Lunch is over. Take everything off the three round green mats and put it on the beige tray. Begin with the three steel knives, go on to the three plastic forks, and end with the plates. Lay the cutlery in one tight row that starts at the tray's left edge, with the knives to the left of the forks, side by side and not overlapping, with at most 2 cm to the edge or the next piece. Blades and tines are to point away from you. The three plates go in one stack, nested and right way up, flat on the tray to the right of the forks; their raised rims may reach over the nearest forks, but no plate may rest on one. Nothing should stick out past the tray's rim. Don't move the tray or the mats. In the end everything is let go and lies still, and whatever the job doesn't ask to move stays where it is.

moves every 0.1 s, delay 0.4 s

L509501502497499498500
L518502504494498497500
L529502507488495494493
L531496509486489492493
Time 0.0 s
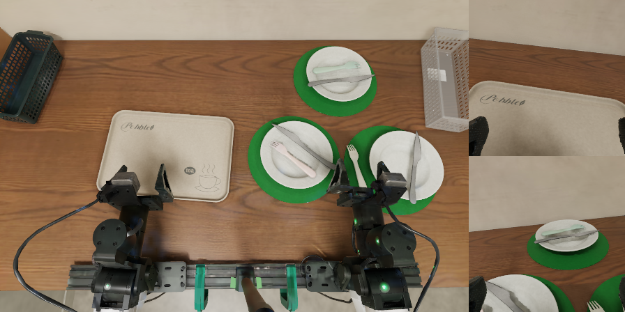C571 R571645301504506600599510496092 L447653299502516599599488500092

L537487513485484488489
L542485517484480485492
L552485520482478482489
L561485522481478480492
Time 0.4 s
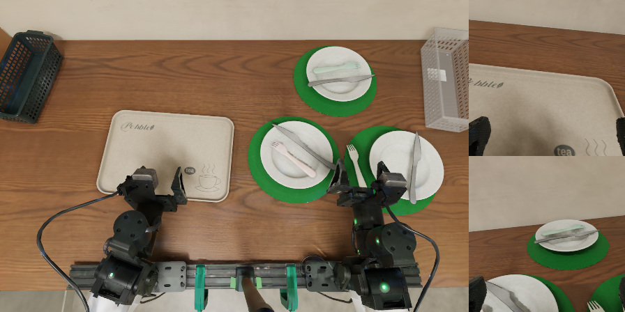C571 R571645301504506600599510496092 L458659299509530595599487494088

L570485524481478477489
L577487523481480475492
L583490522480481473488
L586495519477484473492
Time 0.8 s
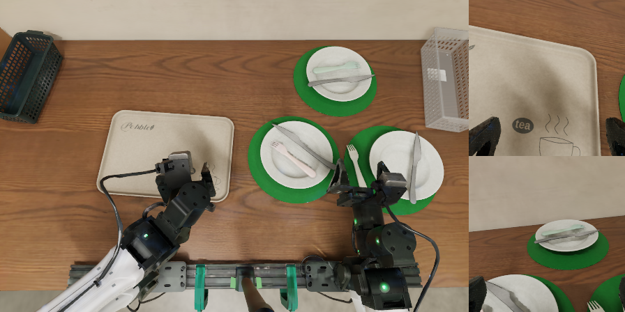C571 R571645301504506600599510496092 L476661302501557582599486508073

L588499517474485474489
L590501515473487475492
L591504514472488476488
L590506512471488476492
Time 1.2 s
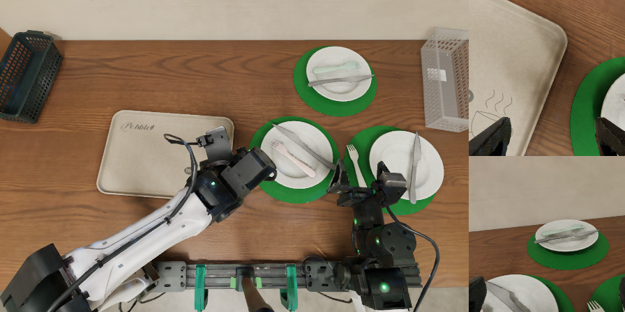C571 R571645301504506600599510496092 L498660309496577564592478531059

L585511510471489477489
L579516508471489478492
L562522504473491481491
L547527504476491483495
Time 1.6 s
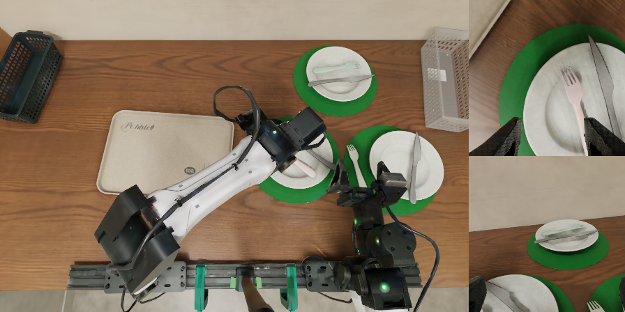C571 R571645301504506600599510496092 L528662316506593535581475553042

L527518502484493488500
L514508501490495492500
L509498500496497494500
L508496502498498495500
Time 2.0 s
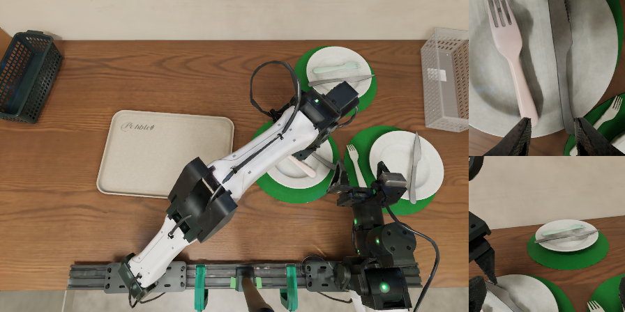C571 R571645301504506600599510496092 L547668318519597513573477565032

L505497503499498497500
L504498504499499497500
L504498504
L502501503
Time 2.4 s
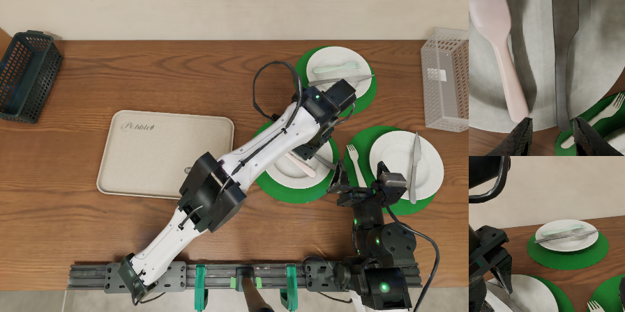C571 R571645301504506600599510496092 L551672318524597504569480570031

L501503502
L500505501
L499503500
hold
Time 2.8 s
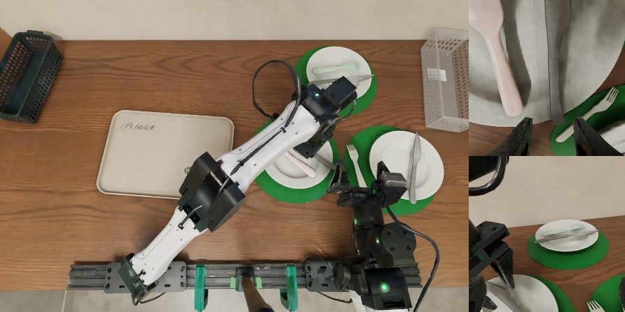C571 R571645301504506600599510496092 L552670319527596504567478571031

hold
hold
L495500505500498500500
L491501510500497501500
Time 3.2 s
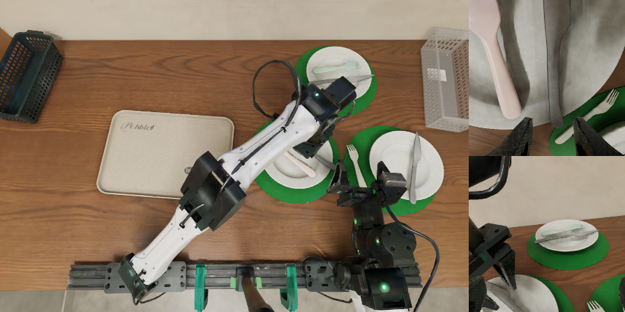C571 R571645301504506600599510496092 L552672319527596503567479571031

L492501509
L495501505
hold
hold
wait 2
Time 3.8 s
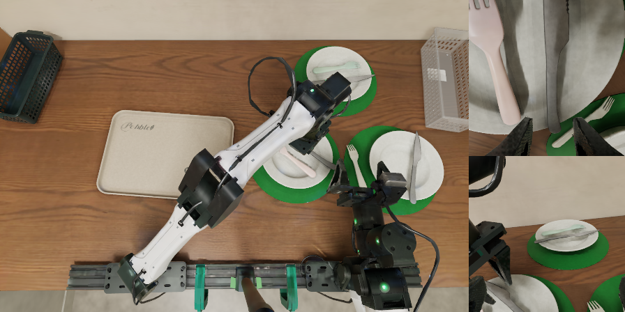C571 R571645301504506600599510496092 L550671321527596504565479573031

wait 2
L504512499
L507522500
L508531500
L506538497
L504535494497501503500
L503529494498501502500
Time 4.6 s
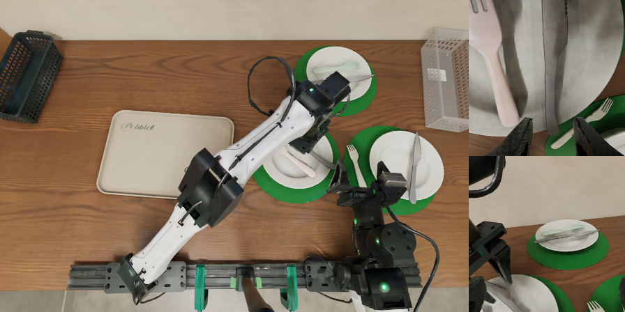C571 R571645301504506600599510496092 L551673323528596505564477573031

L502521494
L501516495
L500512494
L500510494
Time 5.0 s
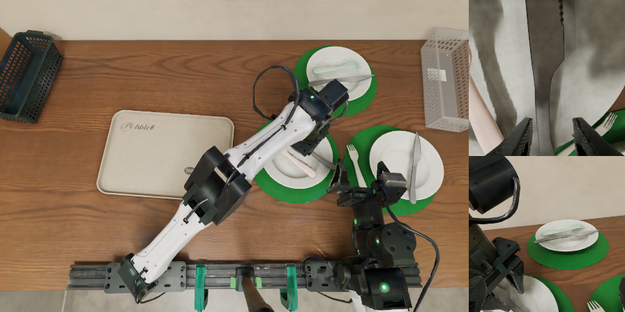C571 R571645301504506600599510496092 L553681323528596505564478573031

L500509494
L499508494
L499507495
L499503498
